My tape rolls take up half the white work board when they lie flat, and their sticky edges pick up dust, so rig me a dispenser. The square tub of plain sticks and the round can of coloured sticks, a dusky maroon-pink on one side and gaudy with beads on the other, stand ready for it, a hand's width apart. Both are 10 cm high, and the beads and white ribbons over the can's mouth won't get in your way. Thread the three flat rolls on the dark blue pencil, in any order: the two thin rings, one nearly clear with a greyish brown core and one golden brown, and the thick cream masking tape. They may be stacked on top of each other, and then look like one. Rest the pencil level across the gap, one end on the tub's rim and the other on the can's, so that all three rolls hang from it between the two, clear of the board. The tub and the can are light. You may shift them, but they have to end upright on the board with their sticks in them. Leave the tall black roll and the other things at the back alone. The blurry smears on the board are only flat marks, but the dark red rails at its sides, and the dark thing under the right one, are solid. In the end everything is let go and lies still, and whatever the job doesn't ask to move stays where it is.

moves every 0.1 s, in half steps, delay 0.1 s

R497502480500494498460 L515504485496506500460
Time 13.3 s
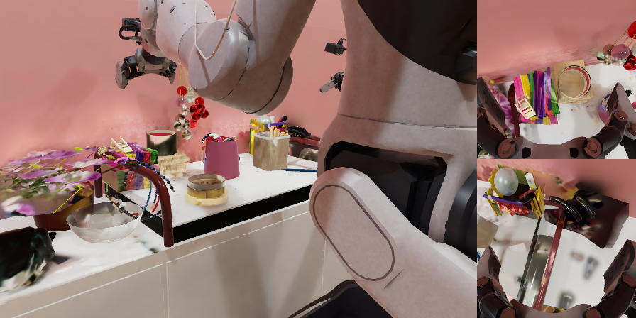C514 R571517555434558548558499581127e633514456 L440509481459558571586499550127e502500371

R494504458498490496460 L529508469494514498460
R491512440498486494460 L540518454490520498460
R487516431498482492460e553492475 L541524446488522501460
R489520432496482492460e561488481 L542526450490520498460
R491524432498482492461 L538530450490520498460
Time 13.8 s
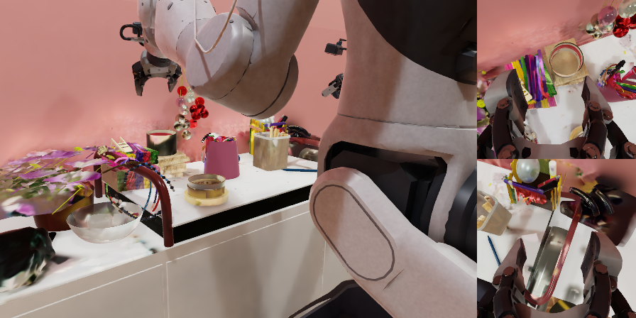C514 R569518543431561540549498587062e639513452 L449513473471563572593501537062e502499362

R491526430498482492476 L540536450488522499471
R489526430496482494489e545486478 L538538452488520499484
R489528432496484494500e549484482 L538540454490520498495
R493534430498482490500 L538544454490522500500
R491532432498482492500 L536546454488522501500
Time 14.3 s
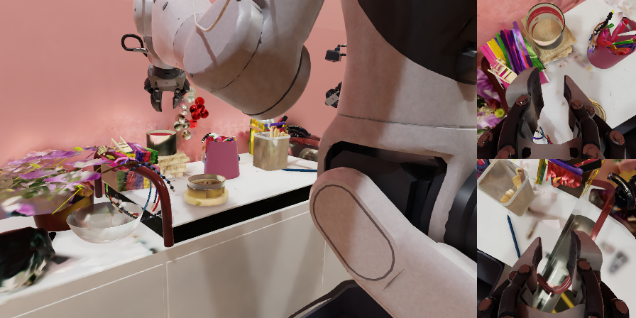C514 R566525527430566528535498593030e649510447 L459522462486570570598502518025e504497350

R491534436498482492500 L534548456488522499500
R491538434496482492500e533484486 L534550458488522499500
R489536436496482494500e536484490 L532552460488520499500
R493538444498484494500 L530554466488520497500
R494538452498486494500 L525552473490518496500
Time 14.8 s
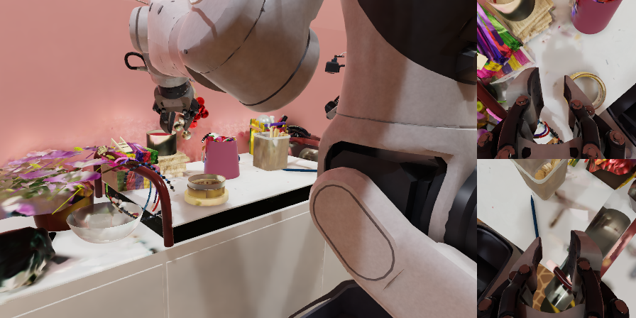C514 R564533512431571516521498598030e656507443 L468534452500576565600502498025e504494342

R494534458496488494500 L519546477492514498500
R494528466496490496500e516492503 L515538481494512498500
R497522476498492496500e518490507 L511528485494510498500
R501522484498494496500 L508524490494508500500
R499520488498496498500 L506520496496506500500
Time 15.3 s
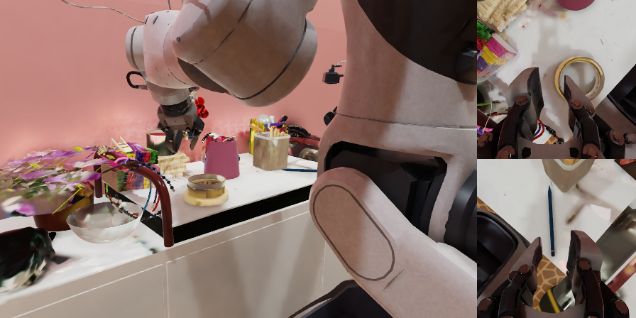C514 R562540504432573508512500599030e659505442 L472543447508580560599501486025e503492340

R502518490500496498500 L504518496498506500500
R500516492e513492511 L502516496
R500516492498496498500e515492515 L502516496496504500500
R502516492498496496500 L504516496496506498500
R500514492500496498500 L502514498
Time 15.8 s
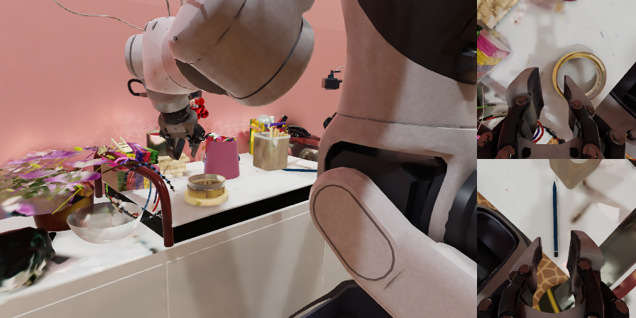C514 R562543502433574506509500600030e661504444 L473547447510581557598500482025e502492340

R500508496 L500508498e486492497
R502504498 Le488492495
hold
hold
hold
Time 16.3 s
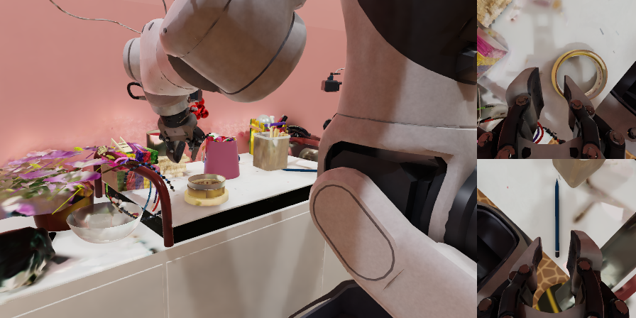C514 R562544501433574505507500600030e661504444 L473548446511581557598500481025e500491340

hold
R504522500498500490500 L502512500
R508542500497500482500 L502522502
R508558502499500476500 L504532500
R510568500499500472500 L504536500
R506554498497500478500 L504530498
R504554498497500480500 L504526500e490496502
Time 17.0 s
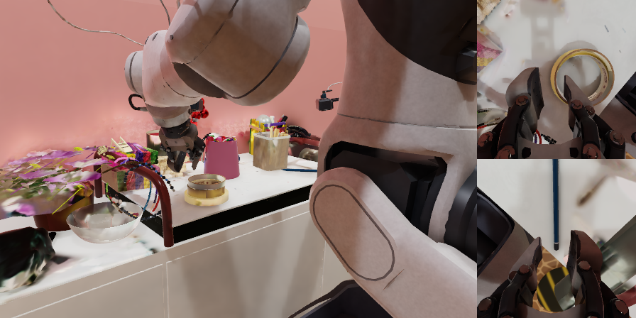C514 R565557501448586504507500600030e658506448 L473554446511581557598500481025e501492341

R506564502499500478500 L502526500e488494503
R502544498497500486500e491502522 L500520498
R498528498e503498516 L500516498
R498528502 L498516500
R500522500500500500470 L500512498498500500476
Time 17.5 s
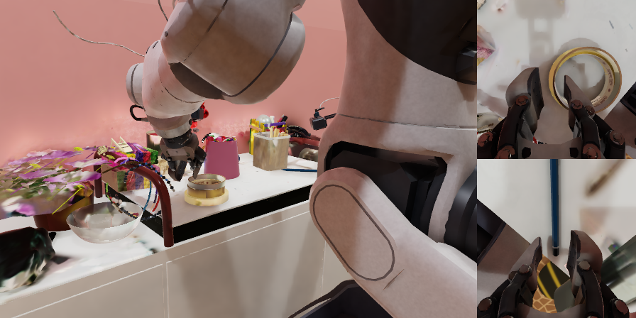C514 R566568501458591503508501600030e655507452 L473559447511581557598500481025e500492341

R500508498500500500470 L502506500498502500476
R502506496500500498482 L500500502500502500487
R502504496500500498494
R502504494500500498494
R502504494498500498494
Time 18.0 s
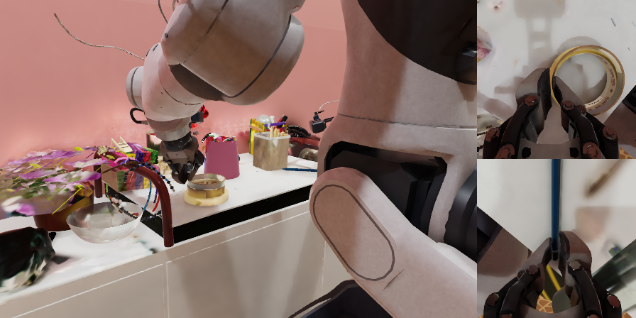C514 R566570502458591503508500600007e655507452 L474560447512582556598500480003e500492342

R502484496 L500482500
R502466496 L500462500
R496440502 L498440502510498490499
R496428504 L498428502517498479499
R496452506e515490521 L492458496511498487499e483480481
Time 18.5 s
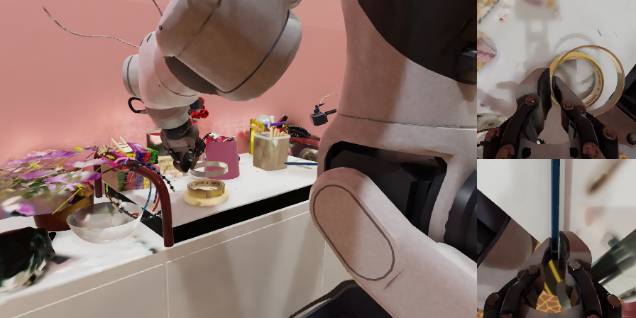C514 R567563500460591501508502600007e655507452 L475551447517578560598494480002e499490340

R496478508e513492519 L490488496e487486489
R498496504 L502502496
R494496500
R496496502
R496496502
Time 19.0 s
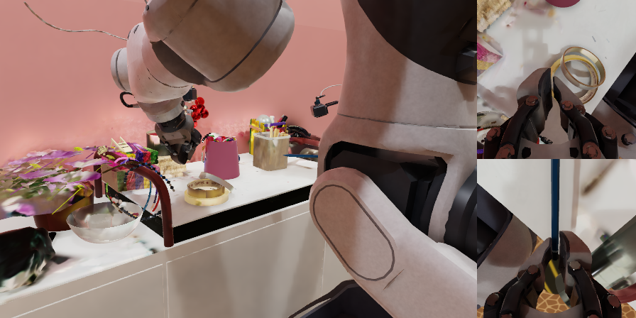C514 R567559501459591502508501600007e657506455 L474548447519576562598491480000e497488338

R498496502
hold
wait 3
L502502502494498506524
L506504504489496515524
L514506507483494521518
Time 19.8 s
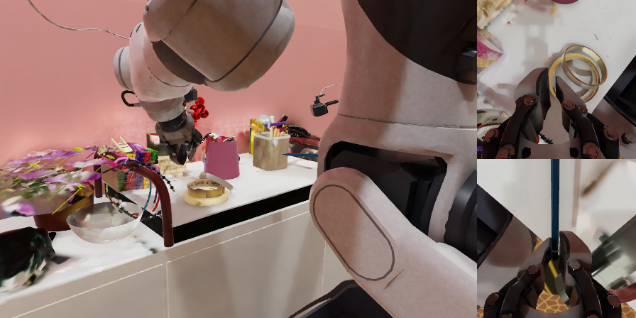C514 R566558501459591502508501600007e657506455 L474549446516578560598494482013e497488338

L516506509481494525500
L521504511481494525500
L521504511481492525500
L523504513479494527500
L523504513479494527500
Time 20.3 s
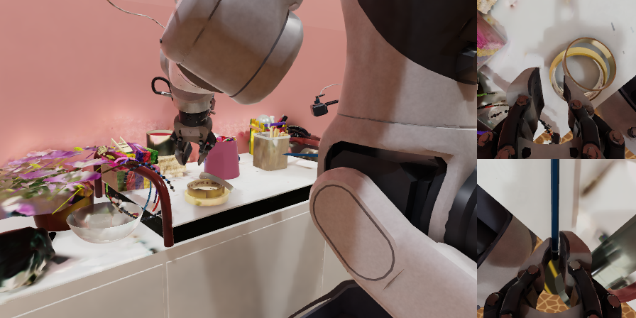C514 R566558501459591503508501600007e657506455 L476551447491589544598515489024e500492343

L523504515481494525500
L521506513481494525500
L521506513479494525500
L521508511479492523500
L509520512489496515500
